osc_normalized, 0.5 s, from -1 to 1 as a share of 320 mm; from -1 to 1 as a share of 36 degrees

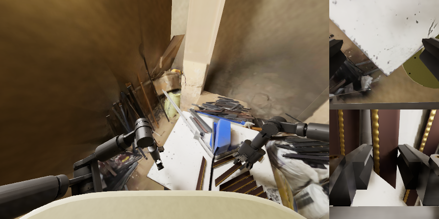R 450 -484 143, 0 1 -100, 89 47 0, 28. L 450 31 194, 6 -16 -98, -92 -39 0, 78. Base. Camera 113 -1 840, 80 -1 -60, -1 -100 1

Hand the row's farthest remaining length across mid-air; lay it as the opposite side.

[0.018, 0.086, -0.001, -0.001, 0.005, -0.131, 0.54, 0.000, 0.000, 0.000, 0.000, 0.000, 0.000, -1.00, 0.000, 0.000, 0.000]
